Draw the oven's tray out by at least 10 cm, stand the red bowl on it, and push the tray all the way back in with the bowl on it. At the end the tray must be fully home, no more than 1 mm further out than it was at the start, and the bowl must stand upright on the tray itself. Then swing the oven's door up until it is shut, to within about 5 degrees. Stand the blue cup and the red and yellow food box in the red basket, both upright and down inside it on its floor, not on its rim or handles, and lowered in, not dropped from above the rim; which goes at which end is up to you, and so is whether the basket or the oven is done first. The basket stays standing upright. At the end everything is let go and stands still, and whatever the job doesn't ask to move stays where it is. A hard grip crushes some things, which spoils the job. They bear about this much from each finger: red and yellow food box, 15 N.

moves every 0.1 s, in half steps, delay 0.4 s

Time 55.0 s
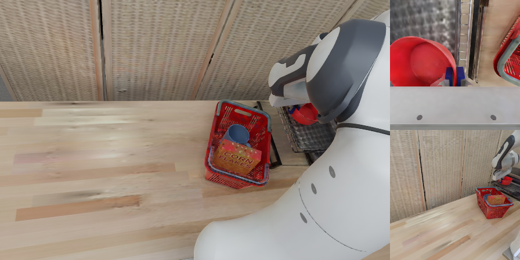C553 R628655395522598504596478517004e575538304

R503502503
R501500502
hold
hold
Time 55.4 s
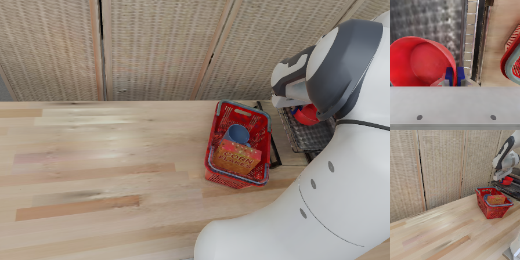C553 R631656395522598504596478517004e575539306

R505510502
R510518502
R509516501
R504512500
R501508502
R503514501
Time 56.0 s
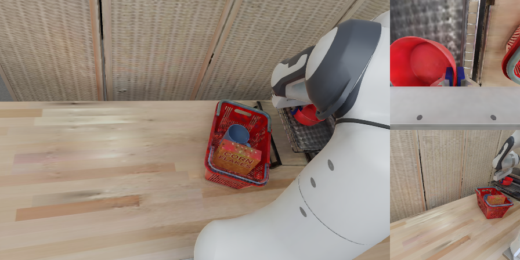C553 R632658396522598504596478518004e576539307

R503514501
R503512501
R500510500
R500506500
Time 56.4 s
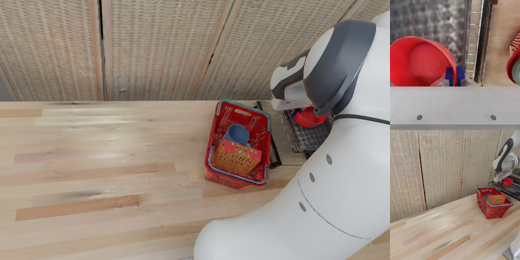C553 R633660396522598504596478518004e576540309

hold
hold
hold
R500498500500500500523
